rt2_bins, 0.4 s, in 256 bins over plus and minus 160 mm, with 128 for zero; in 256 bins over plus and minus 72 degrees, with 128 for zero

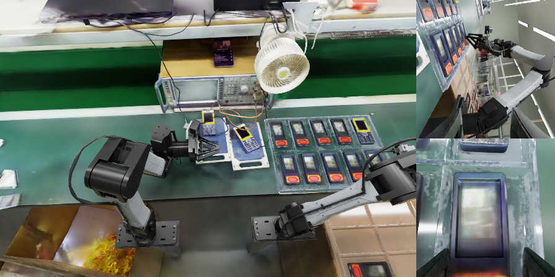R 190 -646 38, 62 -1 -79, 3 -100 3, 58. L 241 -11 153, -1 -100 -4, -16 -4 99, 40. Camera -129 16 842, 51 -1 -86, -4 -100 -2

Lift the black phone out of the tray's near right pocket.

0 127 130 117 131 129 128 104 128 128 128 128 128 128 151
